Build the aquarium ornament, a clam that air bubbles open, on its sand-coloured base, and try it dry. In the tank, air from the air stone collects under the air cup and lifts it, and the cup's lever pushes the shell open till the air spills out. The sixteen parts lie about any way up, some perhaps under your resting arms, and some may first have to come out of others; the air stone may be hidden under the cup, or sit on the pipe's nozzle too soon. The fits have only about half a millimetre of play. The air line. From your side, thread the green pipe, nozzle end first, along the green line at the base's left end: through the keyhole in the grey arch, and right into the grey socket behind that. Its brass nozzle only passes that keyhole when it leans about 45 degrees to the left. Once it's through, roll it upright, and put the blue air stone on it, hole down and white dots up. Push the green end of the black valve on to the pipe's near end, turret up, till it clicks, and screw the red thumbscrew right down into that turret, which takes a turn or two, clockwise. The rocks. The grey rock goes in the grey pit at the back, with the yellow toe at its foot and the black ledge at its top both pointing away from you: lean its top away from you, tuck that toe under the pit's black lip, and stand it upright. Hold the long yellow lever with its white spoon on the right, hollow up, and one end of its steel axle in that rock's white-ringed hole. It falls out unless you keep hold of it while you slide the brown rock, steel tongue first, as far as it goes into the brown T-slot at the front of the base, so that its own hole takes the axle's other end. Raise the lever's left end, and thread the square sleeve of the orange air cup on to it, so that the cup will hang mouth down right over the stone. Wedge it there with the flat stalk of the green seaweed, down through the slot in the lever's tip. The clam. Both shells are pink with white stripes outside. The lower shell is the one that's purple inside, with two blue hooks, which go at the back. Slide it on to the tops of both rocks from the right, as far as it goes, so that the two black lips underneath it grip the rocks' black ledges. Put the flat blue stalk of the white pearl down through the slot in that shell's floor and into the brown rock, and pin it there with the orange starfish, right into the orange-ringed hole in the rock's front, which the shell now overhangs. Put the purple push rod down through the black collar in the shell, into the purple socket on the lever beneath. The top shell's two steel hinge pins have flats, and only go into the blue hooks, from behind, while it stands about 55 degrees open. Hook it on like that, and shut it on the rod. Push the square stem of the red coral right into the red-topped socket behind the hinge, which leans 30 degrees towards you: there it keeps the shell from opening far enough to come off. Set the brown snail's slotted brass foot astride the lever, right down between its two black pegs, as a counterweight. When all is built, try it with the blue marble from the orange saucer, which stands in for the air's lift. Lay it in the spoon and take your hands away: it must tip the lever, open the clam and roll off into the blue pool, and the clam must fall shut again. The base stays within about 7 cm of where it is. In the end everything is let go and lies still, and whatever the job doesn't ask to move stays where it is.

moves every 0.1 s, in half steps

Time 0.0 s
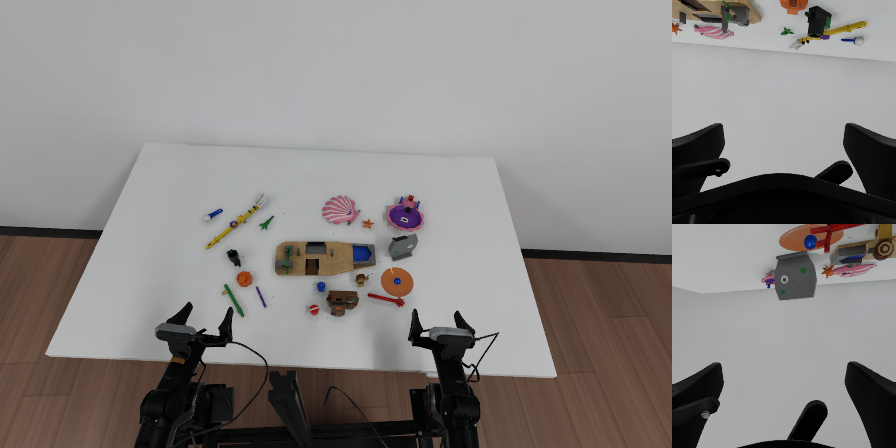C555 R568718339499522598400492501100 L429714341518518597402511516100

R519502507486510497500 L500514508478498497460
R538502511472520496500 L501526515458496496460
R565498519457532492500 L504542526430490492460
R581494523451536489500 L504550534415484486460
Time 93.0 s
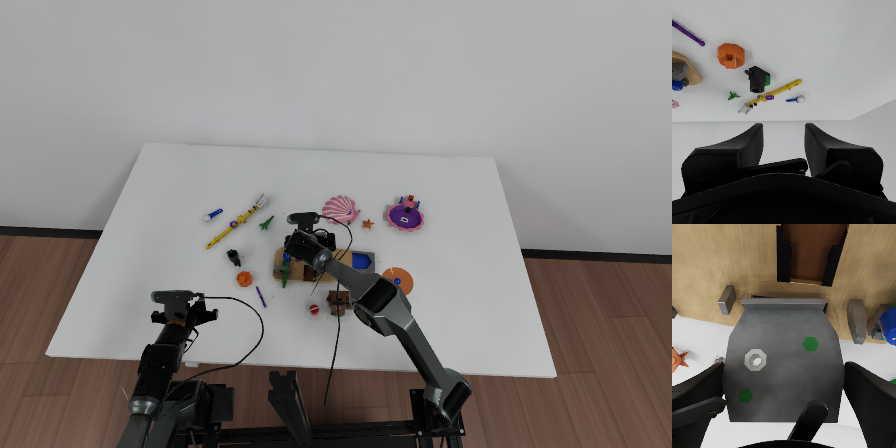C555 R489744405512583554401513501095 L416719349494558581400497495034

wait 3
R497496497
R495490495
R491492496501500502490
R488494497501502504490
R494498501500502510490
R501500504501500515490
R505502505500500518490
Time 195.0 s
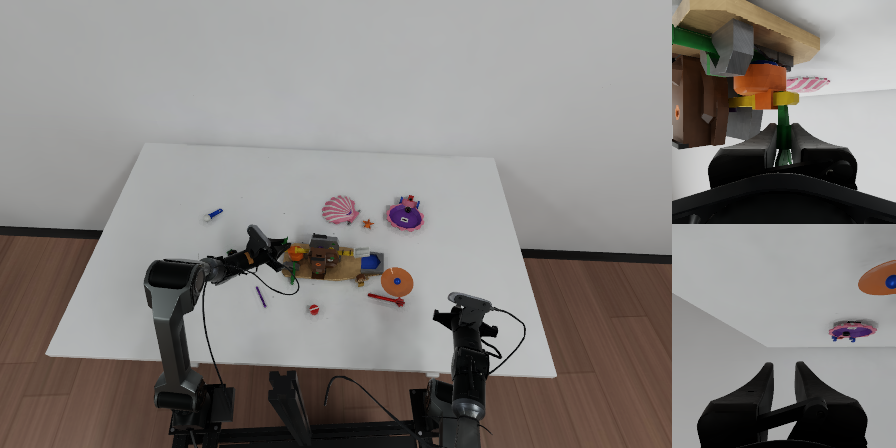C555 R586719344527557577405505530017 L470740402573534560436500577011

L504514501
L502518500
L502518500
L502512500
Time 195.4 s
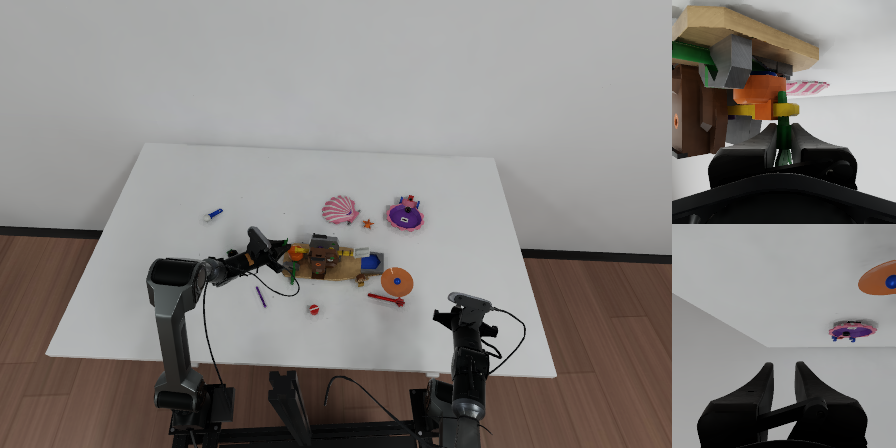C555 R586719344527557577405505530017 L470742403573534560436500577011

L502506499
L502506499
L502506499
L502506499
L502506499
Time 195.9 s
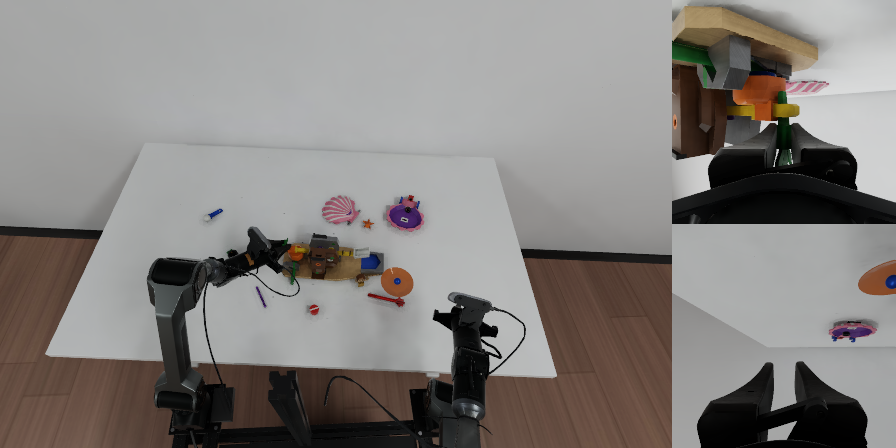C555 R586719344527557577405505530017 L470742403572533560436500577011

L502506499
L500504498
L500504498
L501504496
L500504498
L500504498
L500504498
L500504498
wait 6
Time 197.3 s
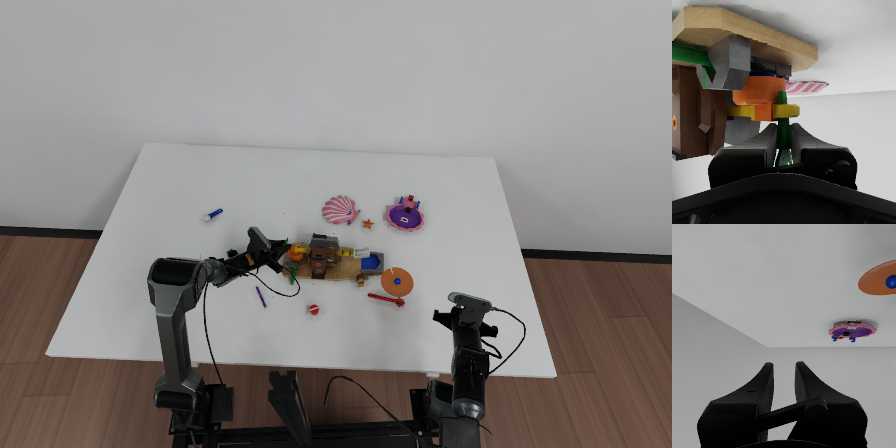C555 R586719344527557577405505530017 L470742403572533561436500577011

L500502498500500502514
L500502498500500502509
hold
L498494501
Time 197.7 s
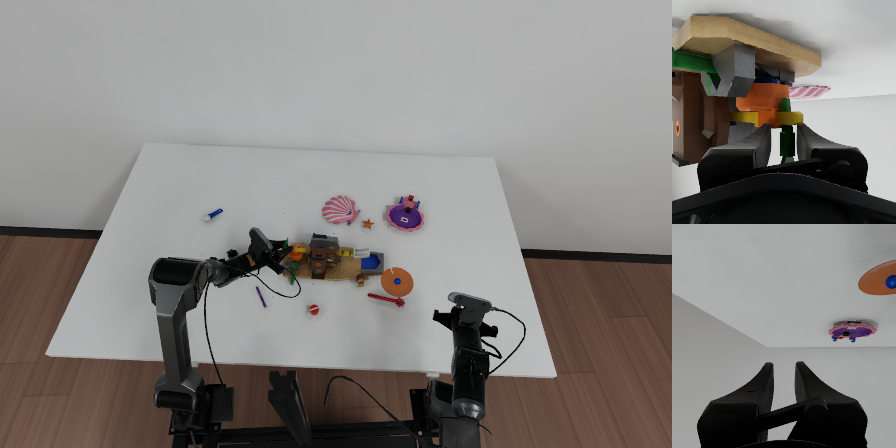C555 R586719344527557577405505530017 L470744402572535560436500577021

L498492501
L498494501
L498494501
L498494501
L498494501
L498494501
L500494502
L500494502
L500494500
L500496500
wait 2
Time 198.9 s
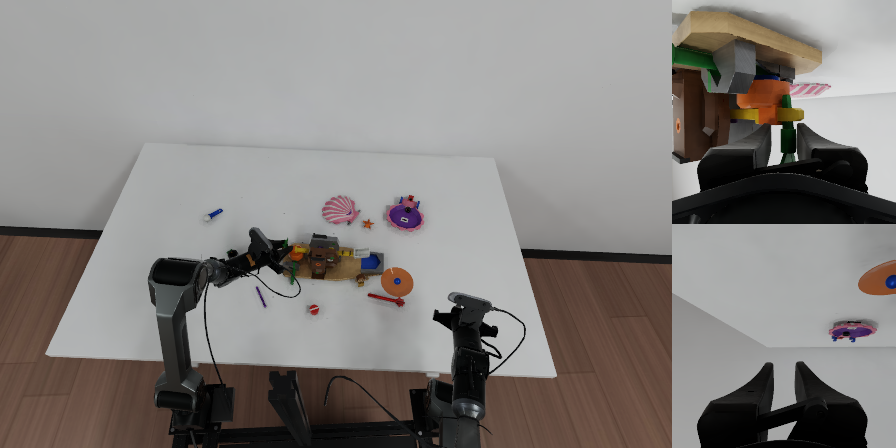C555 R586719344527557577405505530017 L471743402572534560436499577021

hold
hold
R493502529489494504540 L474490481
R487504556478490507540 L449478463
R479510596469488511540 L428470440497484512500
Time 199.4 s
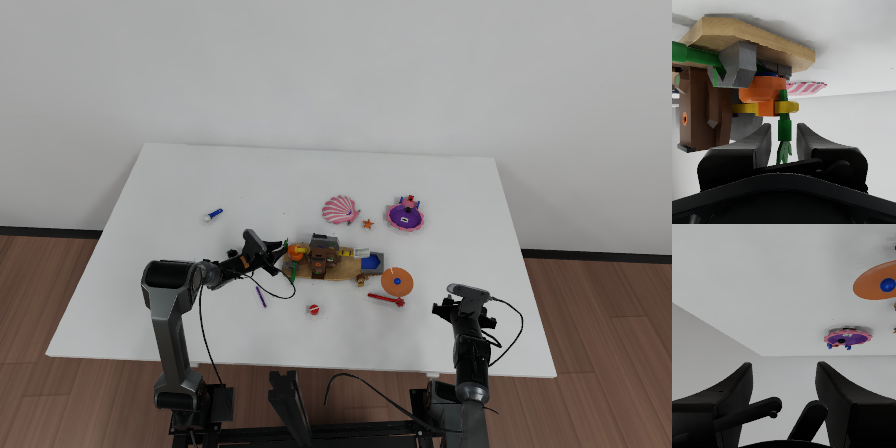C555 R585719349523564573404504527057 L465740399571535561435499576021

R478516620462488512532 L422466428494470525500
R476524638465490508520 L412464422492456535500
R475528648470492505507 L403466422490446541500
R472536652476496505500 L398468416487444536500
